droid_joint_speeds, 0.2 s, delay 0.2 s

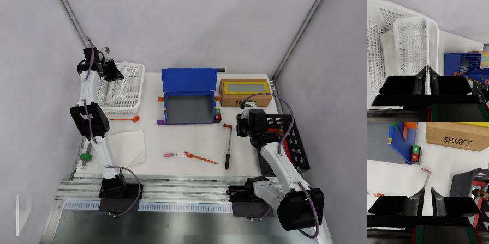R joints 9 58 40 -23 -1 -1, 290 -257 139, 75 14 -65, 18 -98 0, 18. L joints 13 128 127 -45 25 -9, 561 364 194, 70 -28 -65, 4 -90 43, 7. Camera -171 2 960, 51 2 -86, 3 -100 0

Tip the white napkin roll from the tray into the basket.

[0.00, 0.00, 0.00, 0.00, 0.00, 0.00, 0.80, -0.07, -0.64, -0.52, 0.50, -0.07, -0.20, 1.00]
